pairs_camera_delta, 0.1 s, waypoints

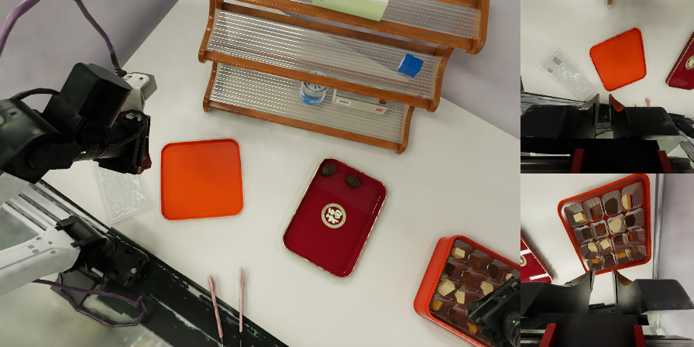R 400 252 600, 30 -5 95, 72 67 -19, 33. L -218 -25 614, 20 -10 97, 95 24 -17, 20. Camera 762, 1 -27 -96

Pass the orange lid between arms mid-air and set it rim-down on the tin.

R: position x=+11 y=-9 z=-11 rotation rx=+2.5 ry=+3.2 rz=+4.0 grip=+1 | L: position x=-10 y=+5 z=+50 rotation rx=-5.3 ry=-7.7 rz=-11.6 grip=-1
